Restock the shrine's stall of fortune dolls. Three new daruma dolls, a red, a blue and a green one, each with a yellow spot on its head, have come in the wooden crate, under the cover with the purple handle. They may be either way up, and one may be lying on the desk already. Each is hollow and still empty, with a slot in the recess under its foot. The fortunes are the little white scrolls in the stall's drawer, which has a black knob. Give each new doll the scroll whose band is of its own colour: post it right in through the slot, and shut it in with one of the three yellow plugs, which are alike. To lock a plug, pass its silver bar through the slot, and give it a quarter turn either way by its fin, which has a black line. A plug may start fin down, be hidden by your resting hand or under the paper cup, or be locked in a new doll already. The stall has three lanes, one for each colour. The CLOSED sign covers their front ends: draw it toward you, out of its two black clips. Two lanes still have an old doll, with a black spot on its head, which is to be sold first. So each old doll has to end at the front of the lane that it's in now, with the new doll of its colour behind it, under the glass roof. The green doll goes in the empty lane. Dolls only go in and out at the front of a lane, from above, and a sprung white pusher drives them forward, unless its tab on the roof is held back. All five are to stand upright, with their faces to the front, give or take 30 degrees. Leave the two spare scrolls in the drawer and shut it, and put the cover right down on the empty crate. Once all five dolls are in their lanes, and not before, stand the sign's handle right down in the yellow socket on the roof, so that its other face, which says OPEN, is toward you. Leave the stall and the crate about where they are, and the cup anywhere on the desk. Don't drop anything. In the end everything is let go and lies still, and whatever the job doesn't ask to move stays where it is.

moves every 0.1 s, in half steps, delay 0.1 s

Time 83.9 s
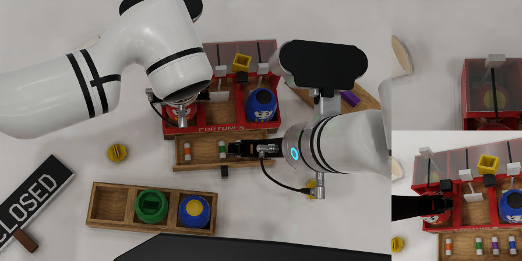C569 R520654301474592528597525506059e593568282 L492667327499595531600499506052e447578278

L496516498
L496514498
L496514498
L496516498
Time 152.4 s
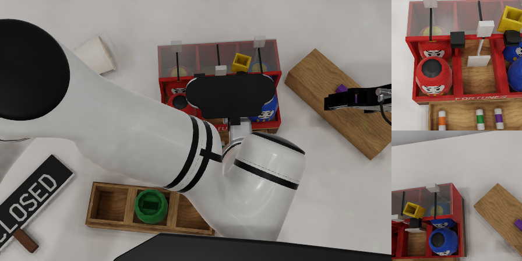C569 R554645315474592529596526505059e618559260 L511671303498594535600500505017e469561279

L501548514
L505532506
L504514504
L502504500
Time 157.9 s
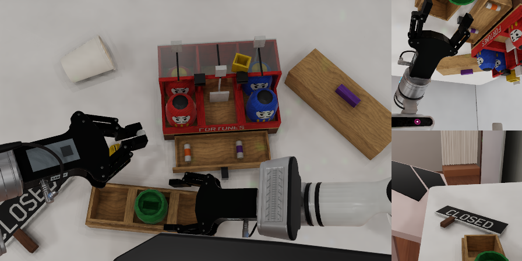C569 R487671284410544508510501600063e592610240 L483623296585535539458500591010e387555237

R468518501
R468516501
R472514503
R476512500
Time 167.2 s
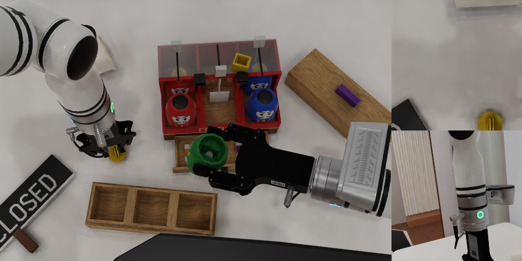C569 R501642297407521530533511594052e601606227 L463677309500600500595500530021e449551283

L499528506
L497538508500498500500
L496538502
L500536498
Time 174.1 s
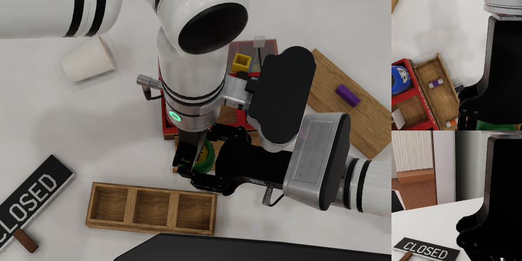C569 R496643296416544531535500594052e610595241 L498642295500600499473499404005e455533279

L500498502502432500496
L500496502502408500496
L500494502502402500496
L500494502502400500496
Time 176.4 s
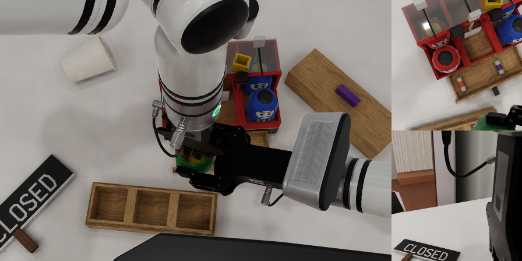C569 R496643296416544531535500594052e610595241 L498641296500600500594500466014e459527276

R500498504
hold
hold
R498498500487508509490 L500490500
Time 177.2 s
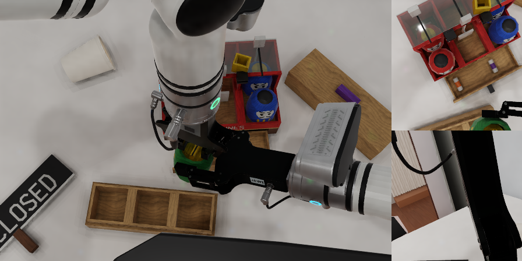C569 R496642297413537533547541579052e609597237 L498634296504600498590496456045e452525275

R498496496420532549490 L473476511495564462519
R496496496416530552490 L461484516498564458508
R496494496416528552490 L463486511502562458500
R496492498418524550490 L463488511506560457500
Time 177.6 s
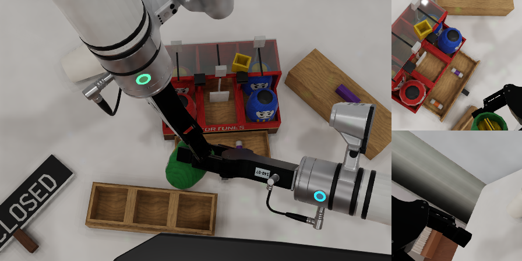C569 R496641297409525534534590527052e604603230 L494628298530595489547475415063e431531275

R498494498418520552490 L463488511510560455500
R498492502418516552490 L463490507514558453500
R496492500416514552490 L466490505518556452500
R496490500416510550490 L470492503518548454500
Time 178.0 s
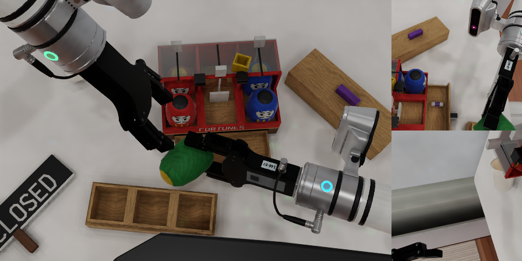C569 R497641297407512535498593463052e600606229 L488624300554582481491483402063e417545273

R498492500418508550490 L476492500518542456500
R498490502418504552490 L484496497513528469500
R496490500418502552490 L492498497506514481500
R496488502424500549490 L500498498503506492500
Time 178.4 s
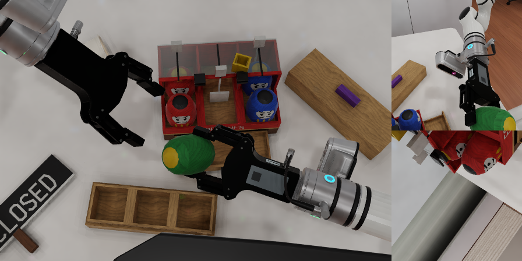C569 R497641297406500535468545417052e597608232 L484622301567570476466500406063e413554272

R498490502430496547490
R498490502451496533490 Le502512502
R496490502472498519490 Le502512502
R498494500487498509490 L498506496
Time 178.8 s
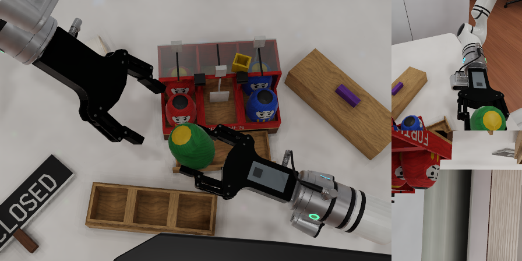C569 R496640297407491535465501406052e594610235 L484622301567570475465500406063e413556272

R498496500
R498496500
R500496500
hold
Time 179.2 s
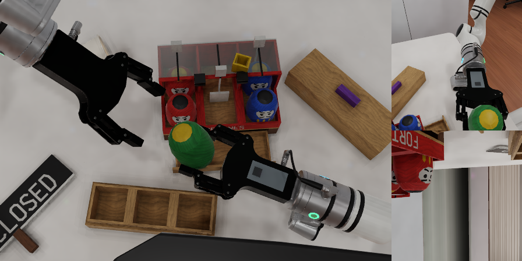C569 R496640297407491535465500406052e593610236 L484622301567570475465500406063e413556272

hold
hold
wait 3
L510504497
L518510494
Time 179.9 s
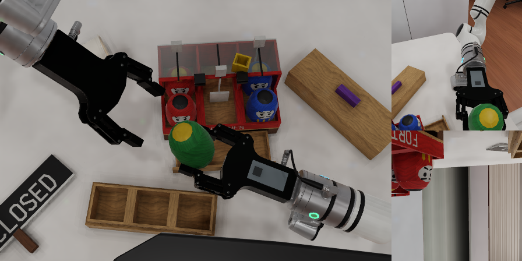C569 R496639297407490535465499406052e593610236 L485623301567570475466500406063e413557272

L535520489
L547528484
L541528482
L529526487
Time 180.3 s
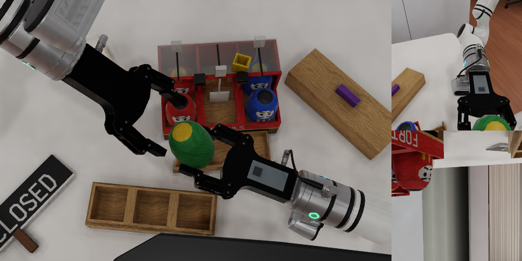C569 R496639297407490535465499406052e593610236 L493627298567570475466500406063e414559272

L523524490
L521522490
L513516493
L510510495
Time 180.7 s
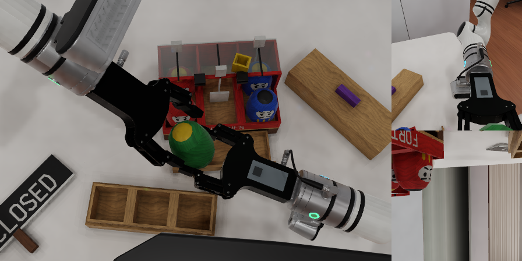C569 R496639297407490535465499406052e593610236 L497631296567570475466500406063e415561273

L506506497498500500460
L502504500498500500460
L500500500500502500460
L500500500500502500460
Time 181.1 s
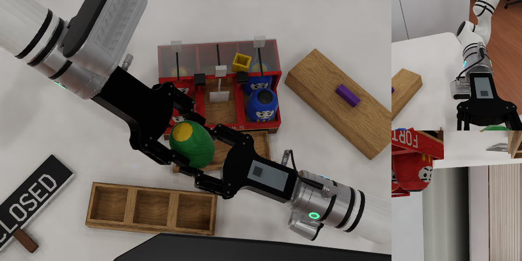C569 R496639297407490535465499406052e593610236 L497632296568569475466499406051e416562273

L500500500500500500460
hold
hold
hold
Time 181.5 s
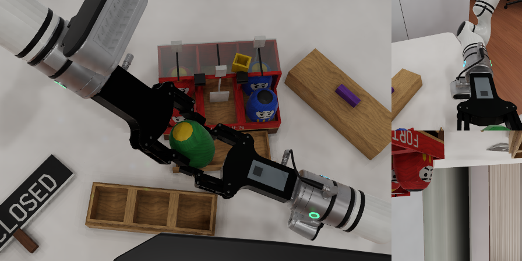C569 R496639297407490535465499406052e593610236 L497632296567569475466499406051e416562273

hold
R498500500502500500514
R498500500502500500513
R500500500500500500511
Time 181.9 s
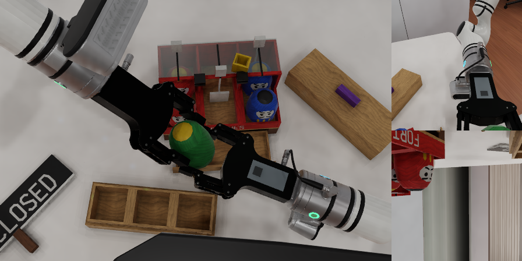C569 R496639296407490534465500406061e593610236 L497632296567569475466499406051e416562273

R502502504
R502502504
hold
hold
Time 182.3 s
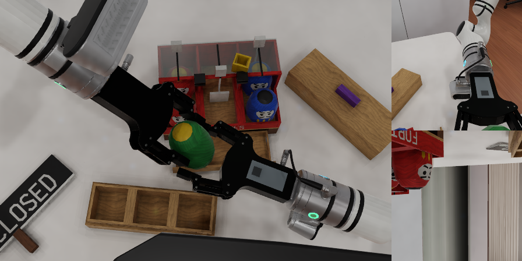C569 R496639297407490535465500406063e594610236 L497632296567569475466499406051e416562273

R510504497
R518504494
R539504486
R554506479
R577508485501502490500 L503504506504492500490
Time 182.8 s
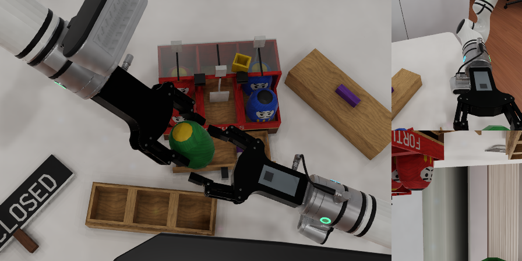C569 R503640294407490535465500406063e598607234 L497632296567569475466499406051e414562272

R590506494502502480500 L505508510510484499490
R599506501501500470500 L506518518516466497490
R601508505501500464500 L508524525519452492490
R577506505503500472500 L504530526517448488490
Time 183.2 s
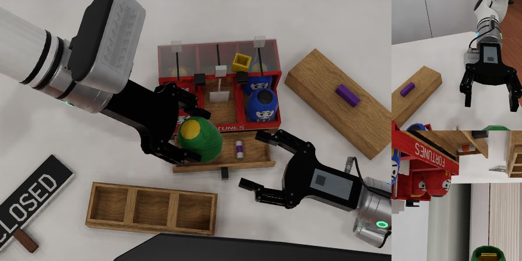C569 R522640294407506535465507407063e608599230 L500635299573568498488509401051e406562266

R548508500502498482500 L505526530515446485490
R520502498501498492500 L507526528507446483490
R506500499 L512520527502446482490
L517516531496448482490
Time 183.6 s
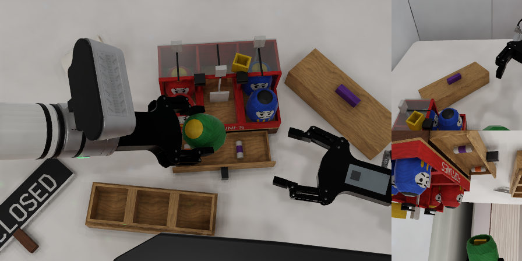C569 R528641294407513535466511407063e614592229 L501644303574560531531510405051e402563261

L524502538494450482490e564478568
L526504540487446485490
L529510530481448488490
L526520522473448494490
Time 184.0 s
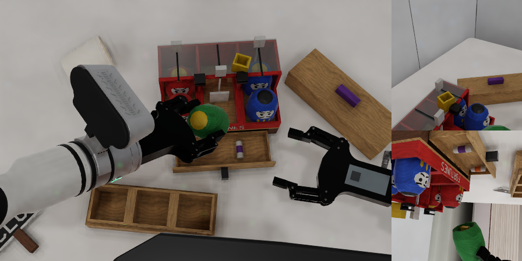C569 R528641294407513535466511407063e614592229 L504646311562558553566497425051e415560272

L524528516466448499490
L524526516465448507490
L522526516463446511490e644450543
L521526514463444517490e661438526
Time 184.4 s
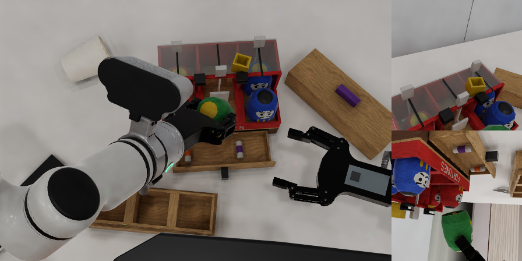C569 R528641294407513535466511406063e614592229 L506653316536575556591483463051e437557280

L524522518466446525490
L524524518472452525490
L522526518478456522490
L512530521487474515490
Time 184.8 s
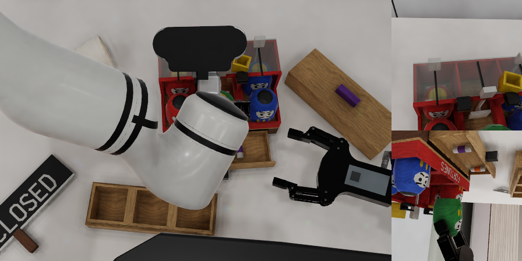C569 R528641294407513535466511406063e614592229 L508658322502589546600497502051e462551281

L508534523495490507490
L500526520
L499518514
L501510508
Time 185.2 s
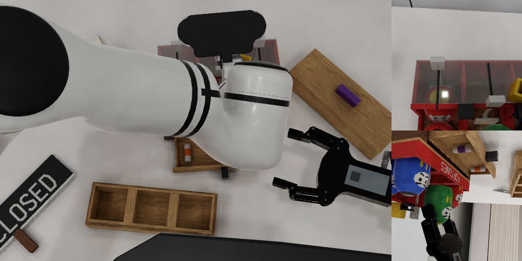C569 R528641294407513535466511406063e614592229 L509662326498590543600500507051e470556279

L498504502
hold
hold
L500500504
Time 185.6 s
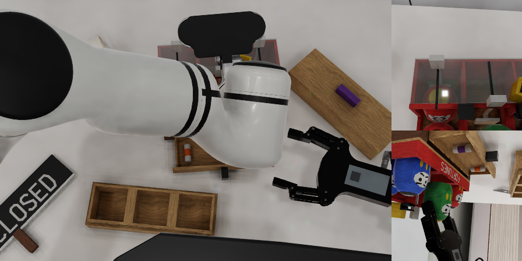C569 R528641294407513535466511406063e614592229 L509663325497590543600500507051e470557279

L500500504
hold
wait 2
L500502502
L498504504
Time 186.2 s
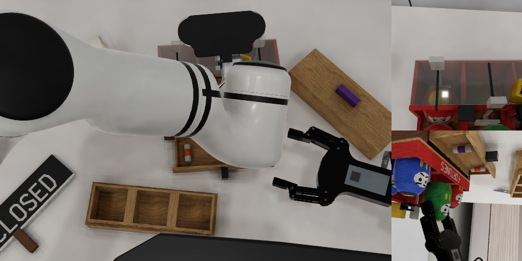C569 R528641294407513535466511406063e614592229 L509663326497590544600500507051e470557279

L499508506
L499512506
L498512504
L500512504
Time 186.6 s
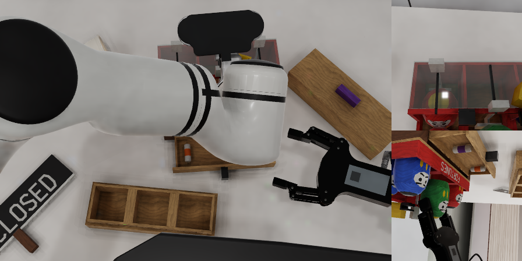C569 R528641294407513535466511406063e614592229 L509665327497590544600500507051e470559279

L500512504
L500514502
L498514502
L498514502
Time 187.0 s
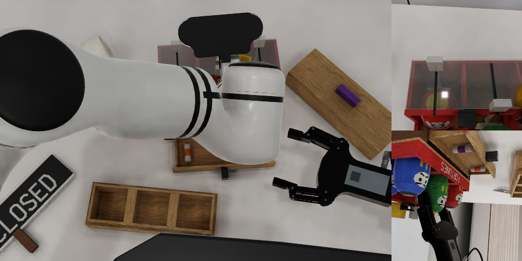C569 R528641294407513535466511406063e614592229 L509667328498590543600500507051e471561279

L498514504
L498514502
L498514500
L500510502
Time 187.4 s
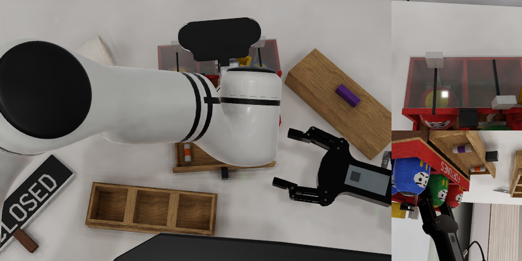C569 R528641294407513535466511406063e614592229 L509670328497590543600500506051e471563278

L500508502
L500508500
L498504500
L500500500
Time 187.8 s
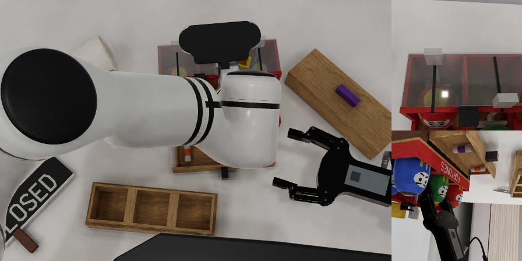C569 R528641294407513535466511406063e614592229 L509671328497590544600500506051e471564278

hold
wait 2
R511504507513498489471 L500500500500500500514
R519510514526498478471 L500500500500500500508
R537518527544494456481 L499486494500500500506
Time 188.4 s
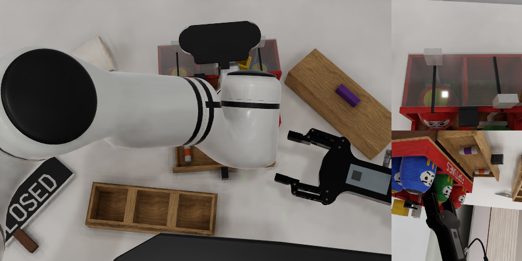C569 R530642296408517536469523408039e616590229 L509671328497590544600500506059e471563278

R549526530561488440500 L501472486
R560528537564480434500 L502448480
R557530533562476434500 L504432476
R556524539562470434500 L494452458472500499471
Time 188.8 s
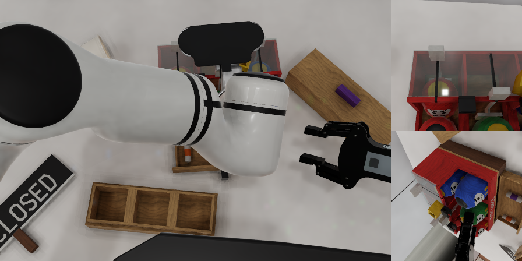C569 R540647303417541538503571430035e620582230 L510663323498590543600500506059e468558280

R555528535558464432500 L482480439443500495471
R556524539556458433500 L465508427439492493482
R556522539552456433500 L462526411441492495500
R556522539548450433500 L465532407476494500500
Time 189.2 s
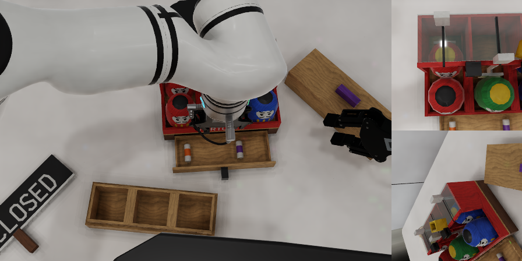C569 R552653310432563537556577471035e623573236 L505662308501600503600499504030e462556282

R556522541546446434500 L469532406510496503500
R556520543542440436500 L484534435522506500500
R554518543538436436500 L490540475526506500500
R554518543532434437500 L500538496514506499500
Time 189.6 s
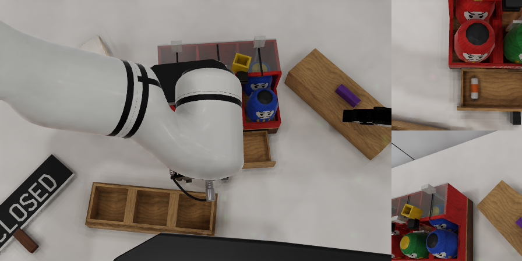C569 R564659317452581534587542524035e622565247 L499671295498599516599500510030e458557282

R552516545528432437500 L508534501502508498500
R536522547521442448500 L501520508
R520526546514452461500 L500508498
R495530535506474479500
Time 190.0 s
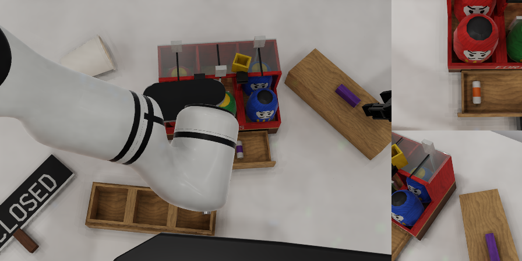C569 R573664326472591531576501565035e618562258 L500675295499598517600500507030e460559282

R476528526500494496500
R481518512
R490506503
R498502498
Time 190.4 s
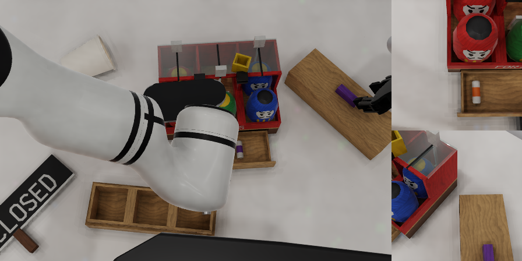C569 R571668329473591530574500567035e615565263 L500675295499598517600500506030e460559282

hold
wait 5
L500508502
L501516506
L499528510
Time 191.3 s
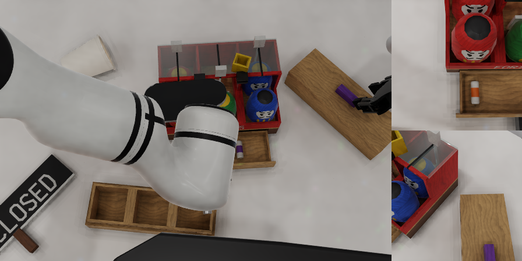C569 R570668329473592530574500567035e615565263 L500677296500598517600499506030e460561281

L499538514
L499540510
L498540504
L497528514
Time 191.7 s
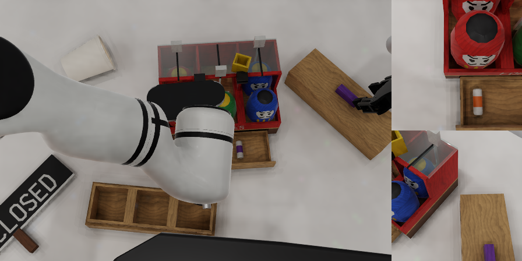C569 R570668329473592530574500567035e615565263 L500684299500598517600499506030e461566281

L496516526
L497506538
L496502545
L494500543
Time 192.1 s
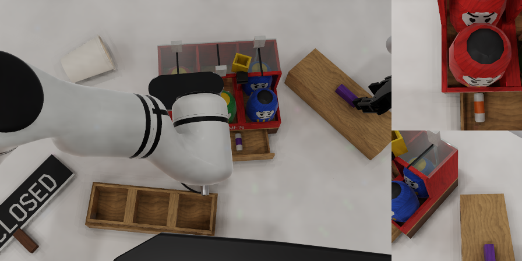C569 R570668329473592530574500567035e615565263 L500686306500599517600499505030e461570280

L495502539
L496502526
L495502514
L497500506
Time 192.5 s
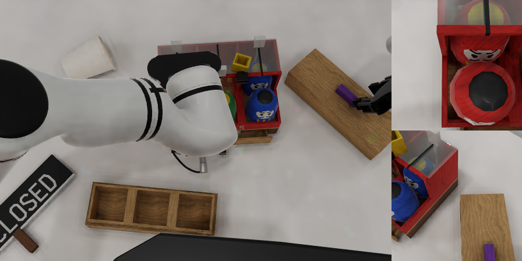C569 R570668329473592530574500567035e615565263 L499687312500599517600499506030e461572279

L496500502
L498500500
hold
L498500504
L497500506
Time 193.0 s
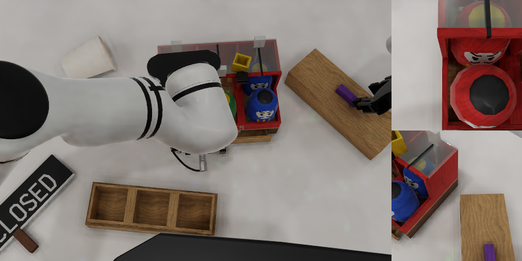C569 R570668329473592530574500567035e615565263 L499687312500599517600499506030e462572279

L497500510
L497500514
L497500514
L497500512
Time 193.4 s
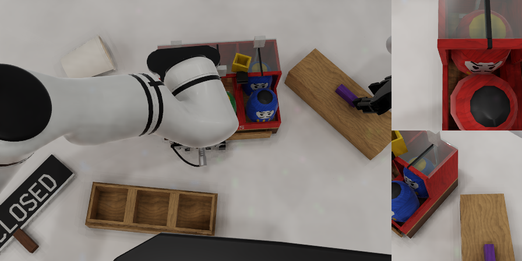C569 R570668329473592530574500567035e615565263 L499687315500599517600499506030e462573278

L497500512
L497500510
L497498510
L497498512
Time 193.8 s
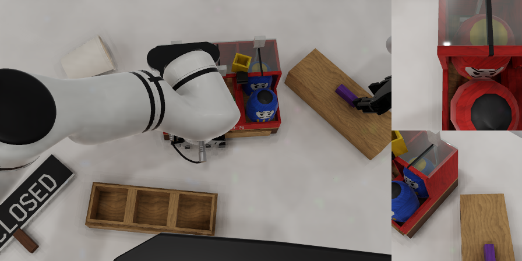C569 R570668329473592530574500567035e615565263 L499687315500599516600499507030e463574278

L497498512
L497498512
L497496512
L497496512
